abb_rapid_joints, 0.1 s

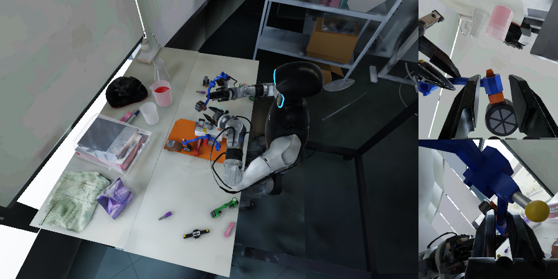R joints -8 -45 8 -17 95 6 34, 309 -111 218, 64 63 44, 71 -28 -64, 10. L joints -64 45 -59 -38 82 -4 -59, 304 -49 189, 75 -60 -27, 51 79 -33, 28. Camera 200 532 902, 9 -53 -85, -99 -16 0
T_ROB_R: MoveAbsJ [-8.3,-45.2,8.4,-17.1,95.5,6.1,34.4], vmax, fine, tool0;
T_ROB_R: g_MoveTo 9.9;
T_ROB_L: MoveAbsJ [-63.9,44.7,-59.1,-37.8,81.9,-4.2,-58.6], vmax, fine, tool0;
T_ROB_L: g_MoveTo 28.2;

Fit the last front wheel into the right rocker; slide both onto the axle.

T_ROB_R: MoveAbsJ [-19.7,-56.5,8.4,-5.6,88.4,13.1,43.0], vmax, fine, tool0;
T_ROB_R: g_MoveTo 0.0;
T_ROB_L: MoveAbsJ [-62.4,50.6,-55.9,-45.3,79.2,-2.6,-60.3], vmax, fine, tool0;
T_ROB_L: g_MoveTo 30.4;
